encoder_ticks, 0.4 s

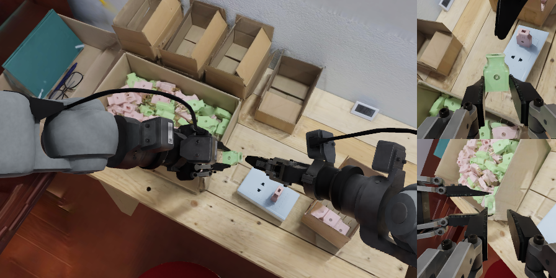R joints 17 64 -89 60 122 -24 -28, 595 53 161, 13 79 -59, 46 -58 -68, 23. L joints -18 -44 87 -86 -59 8 7, 588 104 135, 47 -50 -73, -86 -44 -26, 24. Camera 318 3 837, 38 19 -91, 45 -89 0
2242,2778,1036,2732,3439,1772,1727,23,1839,1544,3040,1064,1373,2141,2127,24

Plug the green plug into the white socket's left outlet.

2238,2786,1032,2725,3440,1777,1719,24,1839,1545,3039,1064,1373,2140,2127,0
